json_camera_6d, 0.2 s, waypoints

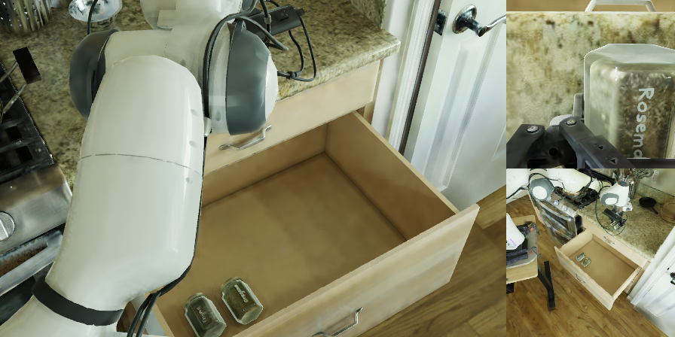R -32 -189 1279, 0 66 75, -86 38 -34, 66. Camera 852, 0 -67 -74
{"arm": {"position": [-0.032, -0.189, 1.279], "rotation": [0.507, 0.644, -0.573, -0.862, 0.378, -0.337], "gripper": 0.066}}

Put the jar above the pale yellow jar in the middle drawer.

{"arm": {"position": [-0.031, -0.196, 1.268], "rotation": [0.507, 0.645, -0.572, -0.862, 0.378, -0.337], "gripper": 0.026}}
